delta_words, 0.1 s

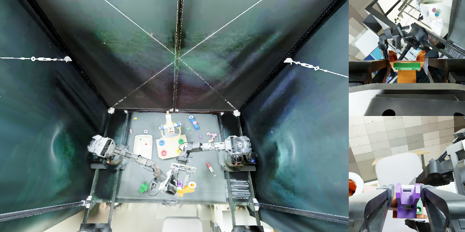R 55 930 14, -23 -7 -97, -96 19 21, 32. L 49 976 -22, 68 36 -64, 29 67 69, 47. Camera 1240, 2 90 44, 100 -2 0

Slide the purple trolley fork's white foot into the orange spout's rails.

R left 1 up 1 away 2 tipaway 0 open 1 L right 1 up 2 away 2 tipaway 0 close 44
